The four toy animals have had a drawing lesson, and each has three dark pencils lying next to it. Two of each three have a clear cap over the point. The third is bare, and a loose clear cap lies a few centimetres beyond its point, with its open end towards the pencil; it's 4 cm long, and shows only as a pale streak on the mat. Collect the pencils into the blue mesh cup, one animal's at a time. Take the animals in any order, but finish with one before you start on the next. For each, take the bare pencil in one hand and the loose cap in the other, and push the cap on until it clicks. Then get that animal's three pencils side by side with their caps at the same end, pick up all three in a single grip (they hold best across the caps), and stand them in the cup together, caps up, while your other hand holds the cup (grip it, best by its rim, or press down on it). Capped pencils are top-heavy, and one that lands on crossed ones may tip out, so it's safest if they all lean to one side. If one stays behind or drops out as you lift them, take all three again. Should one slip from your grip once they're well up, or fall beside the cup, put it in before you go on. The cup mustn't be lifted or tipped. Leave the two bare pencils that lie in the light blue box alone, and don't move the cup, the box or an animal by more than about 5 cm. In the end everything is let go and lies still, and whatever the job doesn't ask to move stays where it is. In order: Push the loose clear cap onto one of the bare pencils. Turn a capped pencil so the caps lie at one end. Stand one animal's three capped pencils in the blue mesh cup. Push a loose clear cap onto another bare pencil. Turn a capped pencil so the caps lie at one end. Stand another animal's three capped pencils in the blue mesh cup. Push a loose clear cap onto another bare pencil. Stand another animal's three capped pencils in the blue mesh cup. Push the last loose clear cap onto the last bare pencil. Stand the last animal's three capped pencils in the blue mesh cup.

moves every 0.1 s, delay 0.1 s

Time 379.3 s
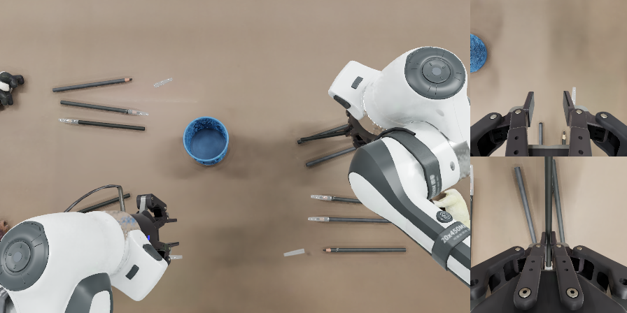C583 R559708289499600497479502598007e606595190 L472696240531595501508499400039e409582141

R510528499504490497492
R508527502503494497492
R507522506503495498492
R506518508503496498492
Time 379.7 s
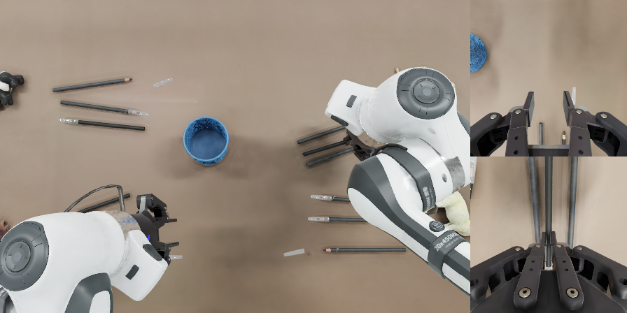C583 R560714286501600498470502596007e606595190 L472696240531595501508499400039e409582141

R505512509503497498492
R504508509503497498492
R504504509503497498492
R504503509503497498492
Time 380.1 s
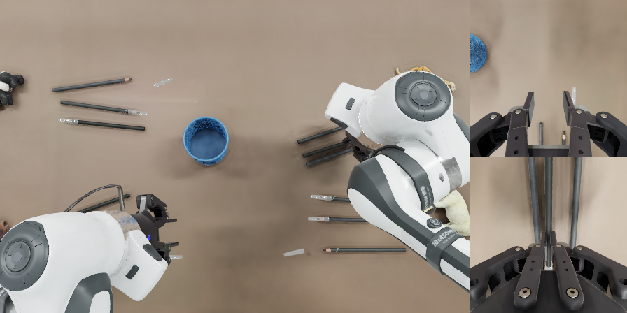C583 R560718286500600498470502595007e607597192 L472696240531595501508499400039e409582141

R504503509503497498492
R504503509503497498492
R503503507502497498492
R501502505
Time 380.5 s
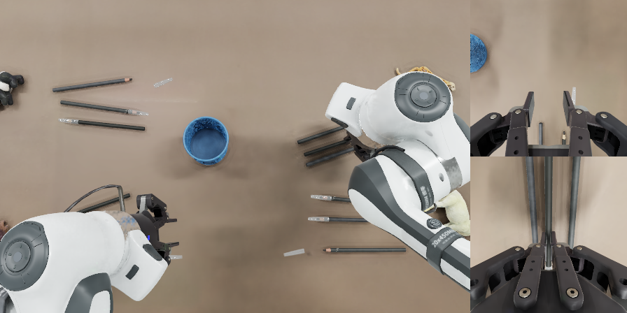C583 R561718287501600499469501595007e607597192 L472696240531595501508499400039e409582141

R500501503
R499500503
R500499503
R500499502
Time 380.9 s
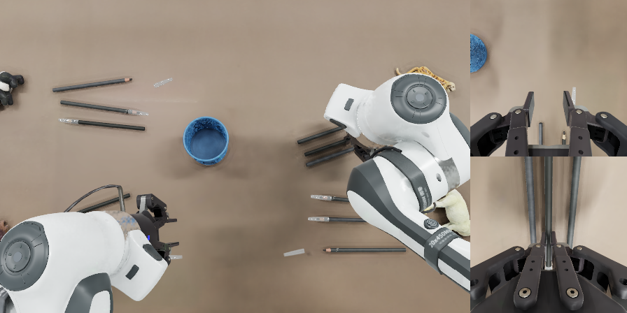C583 R561719288502600500467500594007e607597193 L472696240531595501508499400039e409582141

hold
hold
hold
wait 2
R500499499500500500514 L496494503500500500492
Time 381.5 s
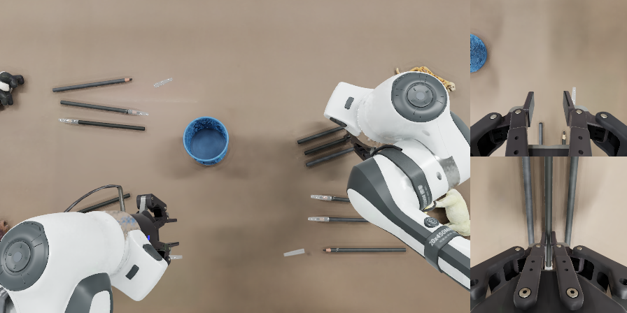C583 R561719288502600501467500594007e607597193 L472696240531595501508499400039e409582141

R500499499500500500511 L493488506500500499492
R502490500500500500511 L482486518501500495492
R503481500 L473486528502501490500
R516474504 L463488546502502483500
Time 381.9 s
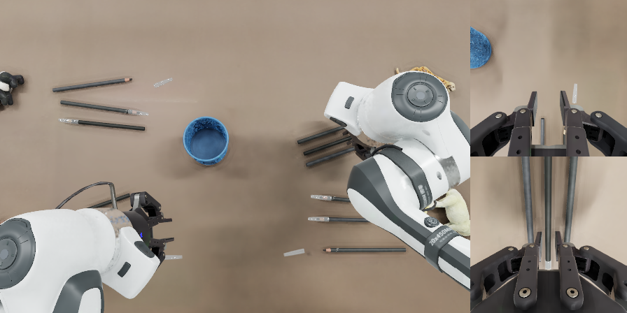C583 R561718289502600501467500594020e607597193 L470694241532595502510498400032e408582140

R528469506499501501500 L459490559502502477500
R540478507499501502500 L468492570502501473500
R545489508498502504500 L480497578502501472500
R533502502498502504500 L503501582503502471500
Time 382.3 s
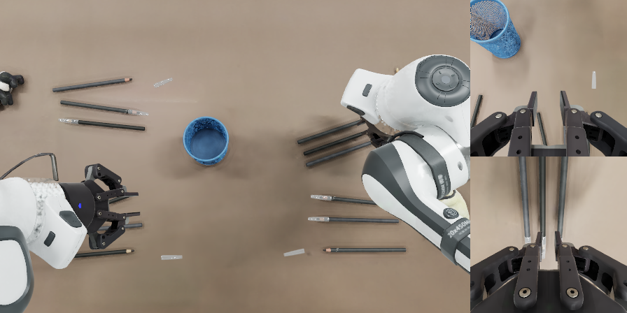C583 R570713294503600502466499594018e609597192 L455688255551586504510499400032e405582145

R519510498498502503500 L520504584503502471500
R503509495498501503500 L543505583503502471500
R495507494499501503500 L557505581503501471500
R494503495499501503500 L567505573504501473500
